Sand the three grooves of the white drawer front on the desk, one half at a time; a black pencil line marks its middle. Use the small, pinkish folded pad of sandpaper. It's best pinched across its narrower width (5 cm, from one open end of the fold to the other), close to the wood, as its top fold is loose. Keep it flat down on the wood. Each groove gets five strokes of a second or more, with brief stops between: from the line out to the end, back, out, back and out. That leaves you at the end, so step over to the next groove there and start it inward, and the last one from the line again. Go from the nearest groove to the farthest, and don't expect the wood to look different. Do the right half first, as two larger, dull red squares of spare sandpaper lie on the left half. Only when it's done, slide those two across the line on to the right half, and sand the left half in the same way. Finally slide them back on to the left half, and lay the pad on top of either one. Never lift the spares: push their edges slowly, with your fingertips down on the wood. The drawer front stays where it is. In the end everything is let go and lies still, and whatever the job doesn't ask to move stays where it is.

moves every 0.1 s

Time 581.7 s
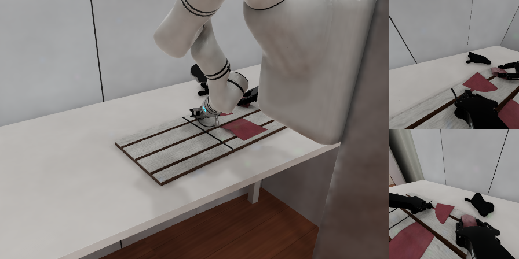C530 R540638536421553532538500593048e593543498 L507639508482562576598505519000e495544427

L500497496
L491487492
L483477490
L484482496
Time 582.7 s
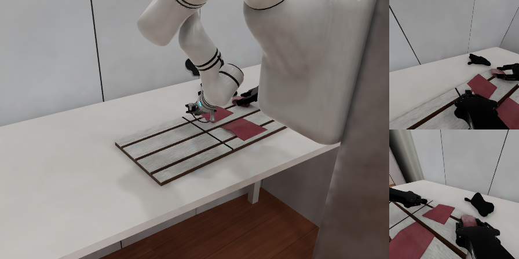C530 R540638535421553532538501593048e592542498 L504633504484563576598504517005e487539427

R499483499 L499497486501510499540
R494477492501495500500 L495497477501514500540
R490477483501490500500 L495496473502517499534
R487486474501486501500 L494496471502518499522
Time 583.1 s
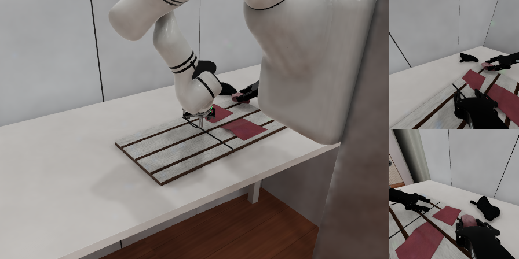C530 R538631529419554524528501596048e588536501 L504632495503561579600502495058e476536421

R486493472501485501500 L492496471502518499511
R487498468500485501500 L494496471502519499500
R486498466500484501500 L493497469502519500500
R486498466501484501500 L492497470502519501500
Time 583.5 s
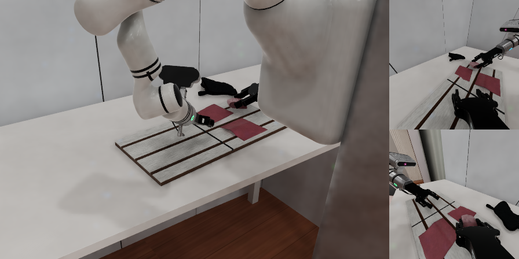C530 R533630515416553505507500600048e586536500 L504631483527558577595499468063e465532413

R485498466501484501500 L493496470502519501500e490489493
R486498466500484500500e485503492 L494496471503520500500e495492498
R486498466500484500500e484503491 L497493475504520500500
R483497466500485502500 L498493474504520500500
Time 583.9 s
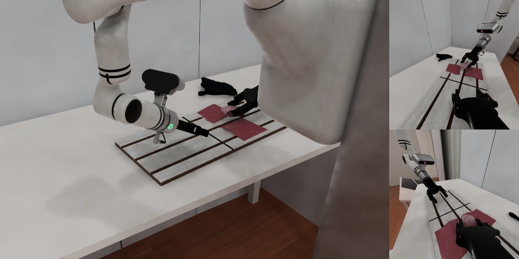C530 R528630502417554487484500599048e580537497 L502629470547556568582499443063e463530411

R485498465500484501500 L499495471503520499500
R486499465500484500500 L498496471503520499500
R485498465500484501500 L501496471502520499500
R486498465500484501500 L502498483501511499500
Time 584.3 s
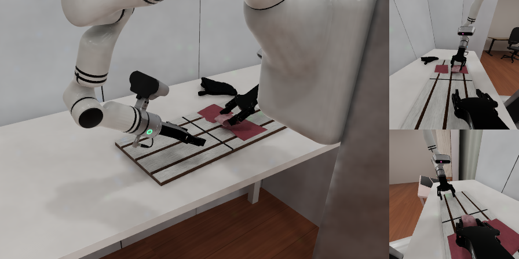C530 R523630488422554468462500593048e575537494 L501627459564553555565500424063e463533409

R487499465499484501500 L502499495501503500500
R487499468500486501500
R490501472500488500500
R492501478500490500500
